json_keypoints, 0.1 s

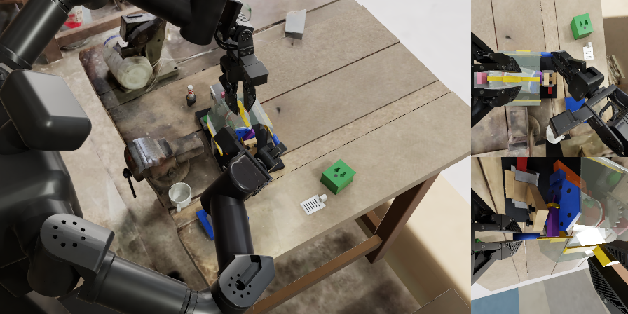R 591 -39 76, 72 38 -58, 65 -11 75, 15. L 529 72 182, -4 -17 -99, -99 13 2, 27. Camera 103 -640 1211, 27 47 -84, 87 -49 0
{"right": {"points": [504.5, -85.3, 144.9, 579.7, -37.3, 62.8, 602.5, -41.0, 88.9]}, "left": {"points": [534.0, 92.0, 300.7, 505.7, 75.3, 182.9, 552.3, 69.2, 182.0]}}

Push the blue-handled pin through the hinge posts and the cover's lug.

{"right": {"points": [506.0, -84.3, 144.7, 585.5, -36.1, 68.1, 598.6, -38.2, 83.1]}, "left": {"points": [533.9, 91.9, 300.9, 505.3, 75.2, 183.1, 552.5, 69.0, 182.2]}}
